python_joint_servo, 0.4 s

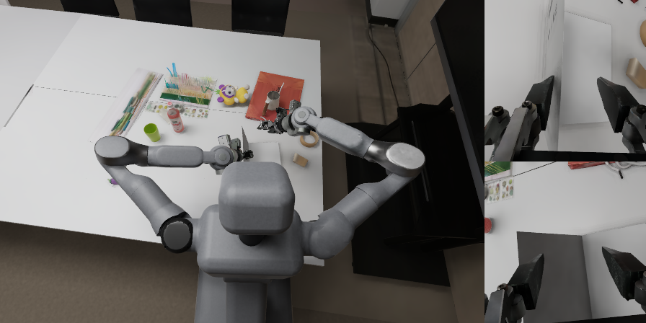R joints 54 39 -85 105 164 -23 38, 547 -66 201, 38 45 -81, 4 -88 -47, 61. L joints 136 46 -103 -130 -157 -14 -56, 423 8 164, 49 -34 -80, 7 -90 43, 44. Camera -155 27 1206, 46 1 -89, 3 -100 1
right.servo_j([0.937, 0.689, -1.492, 1.831, 2.869, -0.400, 0.664])
right.gripper.move(0.061)
left.servo_j([2.377, 0.809, -1.798, -2.275, -2.746, -0.247, -0.979])
left.gripper.move(0.044)

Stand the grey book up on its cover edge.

right.servo_j([0.814, 0.764, -1.394, 1.796, 2.841, -0.348, 0.704])
right.gripper.move(0.060)
left.servo_j([2.436, 1.008, -1.912, -2.194, -2.740, -0.304, -1.138])
